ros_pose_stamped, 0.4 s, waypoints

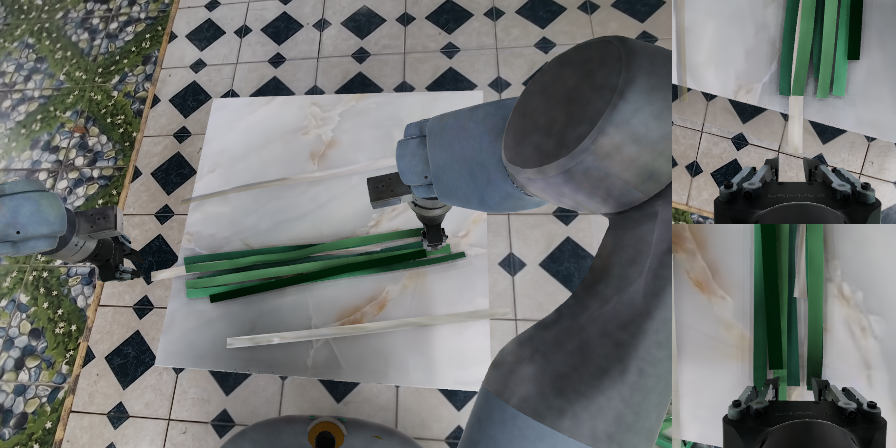R 483 -213 16, 1 -1 -100, 99 17 1, 36. L 408 324 48, 8 2 -100, -97 -23 -8, 27. Camera 153 -202 869, 38 18 -91, 7 -98 -16
right_pose: {position: {x: 0.4827, y: -0.2126, z: 0.0162}, orientation: {x: 0.645, y: 0.764, z: 0.000, w: 0.005}}
right_gripper: {position: 0.0356}
left_pose: {position: {x: 0.4085, y: 0.3241, z: 0.0479}, orientation: {x: -0.783, y: 0.621, z: -0.026, w: 0.032}}
left_gripper: {position: 0.0267}

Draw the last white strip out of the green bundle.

right_pose: {position: {x: 0.4814, y: -0.2129, z: 0.0148}, orientation: {x: 0.648, y: 0.761, z: 0.001, w: 0.000}}
right_gripper: {position: 0.0358}
left_pose: {position: {x: 0.4025, y: 0.3237, z: 0.0419}, orientation: {x: -0.782, y: 0.622, z: -0.026, w: 0.032}}
left_gripper: {position: 0.0269}
